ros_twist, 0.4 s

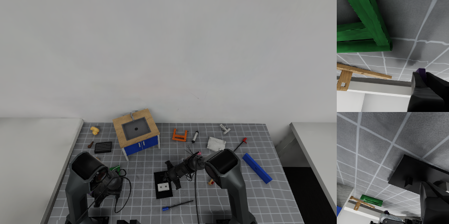R 232 -8 21, -3 58 -82, -89 -40 -24, 0. L 155 346 32, 0 70 -71, -100 -2 -3, 10. Camera -78 -27 965, 63 1 -78, 1 -100 0

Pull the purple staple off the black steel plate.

right_twist: {linear: {x: 0.000, y: 0.000, z: 0.000}, angular: {x: 0.00, y: 0.00, z: 0.00}}
right_gripper: {position: 0.000}
left_twist: {linear: {x: 0.001, y: 0.001, z: -0.027}, angular: {x: 0.00, y: 0.00, z: 0.00}}
left_gripper: {position: 0.000}
